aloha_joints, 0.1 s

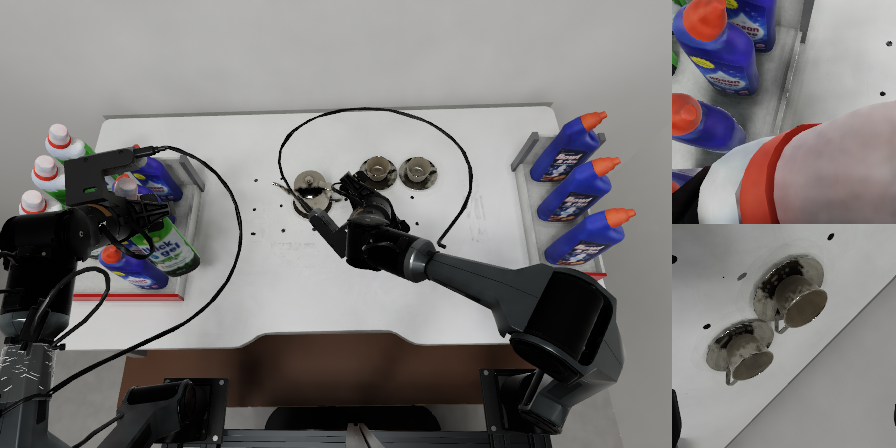R joints 56 107 -72 -49 51 -44, 346 -54 172, 66 -12 -74, 63 62 47, 91. L joints 7 63 -60 2 58 -6, 278 338 286, 52 8 -85, 18 -98 2, 65. Camera -11 7 862, 41 2 -91, -2 -100 -3
[0.121, 1.092, -1.040, 0.035, 1.007, -0.104, 0.65, 0.971, 1.860, -1.249, -0.851, 0.894, -0.761, 0.91]

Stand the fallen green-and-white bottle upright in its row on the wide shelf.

[0.465, 0.961, -0.991, -0.185, 1.192, 0.287, 0.25, 0.971, 1.860, -1.249, -0.851, 0.894, -0.761, 0.92]
